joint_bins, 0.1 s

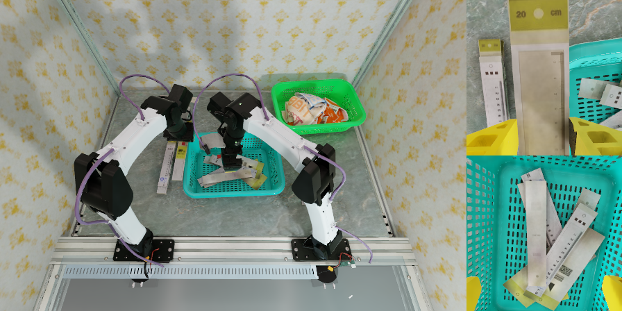R joints 45 121 122 -83 -11 -53, 281 23 170, -4 23 -97, 99 16 0, 93. L joints -17 100 89 -63 -5 -17, 365 180 155, 29 -1 -96, -6 -100 -1, 34. Camera -112 3 855, 50 -1 -87, 0 -100 0

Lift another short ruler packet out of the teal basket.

129 127 120 135 130 129 144 135 127 121 133 130 135 78
